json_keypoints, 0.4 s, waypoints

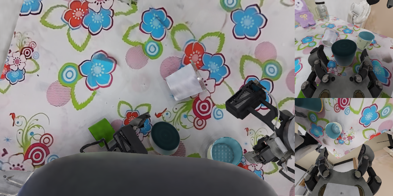R 298 -223 157, 5 17 -98, 73 -68 -8, 98. L 294 -26 85, 63 -75 -18, -76 -65 0, 102. Camera 175 -3 1025, 21 2 -98, 11 -99 0
{"right": {"points": [291.9, -243.4, 274.6, 255.1, -183.2, 161.1, 341.3, -262.9, 151.9]}, "left": {"points": [217.9, 63.7, 106.5, 247.5, -65.8, 84.8, 340.7, 13.0, 84.6]}}

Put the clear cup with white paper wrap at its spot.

{"right": {"points": [292.0, -243.5, 274.5, 255.1, -183.2, 161.0, 341.5, -263.0, 151.8]}, "left": {"points": [247.5, 64.7, 155.4, 275.3, -64.5, 129.5, 369.4, 13.4, 130.1]}}
